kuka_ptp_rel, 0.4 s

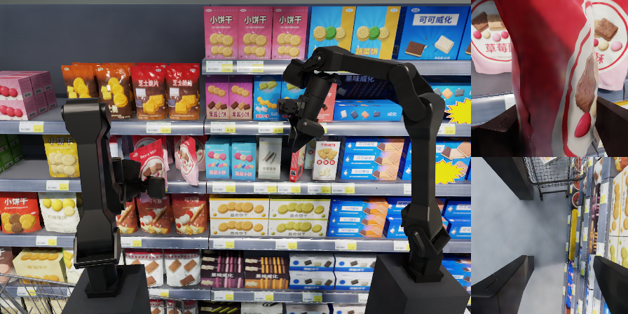R joints 38 102 106 -83 -16 -49, 255 -102 221, -2 34 -94, 100 -2 -3, 50. L joints 7 108 15 81 25 4, 373 331 69, 93 -32 -19, -32 -95 2, 39. Camera -554 105 538, 92 -5 -39, -6 -100 0

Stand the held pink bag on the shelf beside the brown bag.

R: GRIP(49.4)
L: PTP_REL {A1 0.94, A2 2.57, A3 8.81, A4 -6.26, A5 0.46, A6 0.09}
L: GRIP(28.2)
